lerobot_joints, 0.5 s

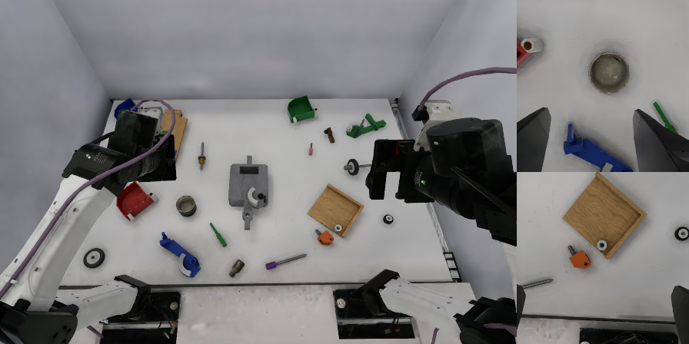R joints 31 62 107 -91 19 22, 167 -257 377, 74 5 -67, 3 -100 -4, 93. L joints -21 70 76 -59 -14 -18, 277 233 241, 64 1 -77, 3 -100 1, 54. Camera -109 9 852, 53 -2 -85, -2 -100 1
{"right_j1.pos": 30.8, "right_j2.pos": 61.7, "right_j3.pos": 107.2, "right_j4.pos": -91.0, "right_j5.pos": 19.5, "right_j6.pos": 21.7, "right_grip.pos": 100, "left_j1.pos": -21.4, "left_j2.pos": 69.8, "left_j3.pos": 75.7, "left_j4.pos": -58.5, "left_j5.pos": -14.0, "left_j6.pos": -17.7, "left_grip.pos": 58}

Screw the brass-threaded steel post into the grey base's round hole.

{"right_j1.pos": 30.7, "right_j2.pos": 61.6, "right_j3.pos": 107.8, "right_j4.pos": -90.4, "right_j5.pos": 19.8, "right_j6.pos": 21.2, "right_grip.pos": 100, "left_j1.pos": -20.0, "left_j2.pos": 81.7, "left_j3.pos": 73.1, "left_j4.pos": -46.2, "left_j5.pos": -12.1, "left_j6.pos": -17.5, "left_grip.pos": 57}
